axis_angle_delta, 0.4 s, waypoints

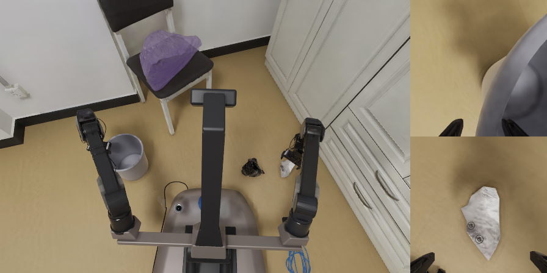R 334 -471 123, 3 -2 -100, -62 -78 0, 96. L 339 585 202, 1 -6 -100, -1 -100 6, 40. Camera -182 17 1347, 49 1 -87, 2 -100 0

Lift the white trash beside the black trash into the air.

right position: 1.1 -1.7 -5.4; rotation: 0.19 0.57 0.80 2.6
left position: 0.1 -0.1 2.2; gripper: 7.5
